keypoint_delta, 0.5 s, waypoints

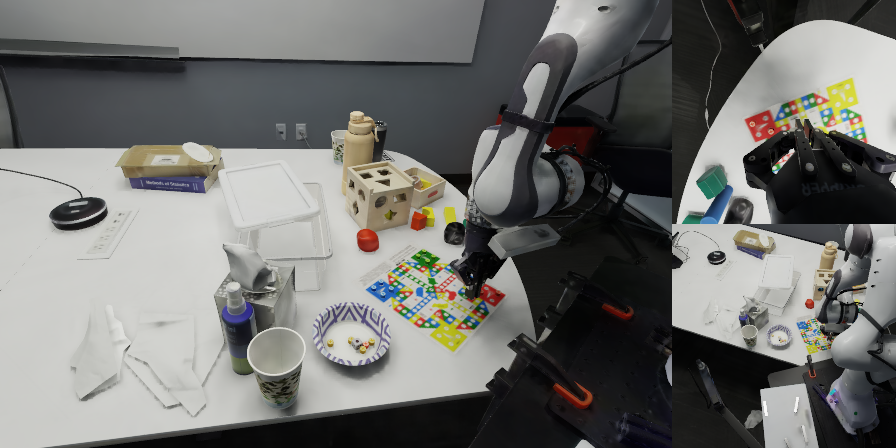R 310 541 562, 3 99 -15, -92 -3 -40, 10. Camera 590, 2 56 83, 100 -4 0

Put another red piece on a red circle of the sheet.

R562526521493497480510499498
